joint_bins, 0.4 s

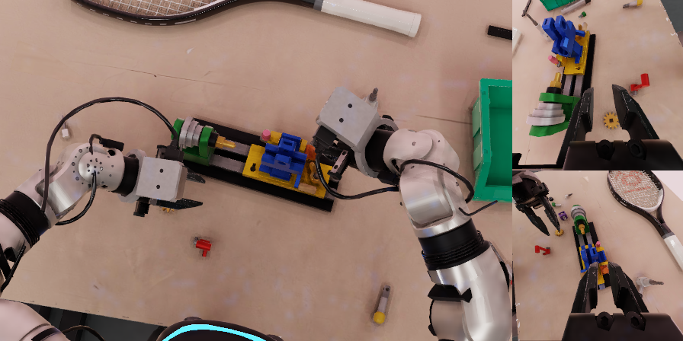R joints -74 -48 41 13 34 49 56, 363 -44 150, 24 67 -70, 95 -32 2, 15. L joints -53 75 -63 2 -42 -7 -50, 275 108 79, 13 -77 -62, -98 -3 -17, 26. Camera 81 -19 936, 27 6 -96, 22 -98 0

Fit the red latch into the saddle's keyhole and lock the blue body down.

128 128 128 128 128 128 128 42 163 137 127 139 129 71 124 81
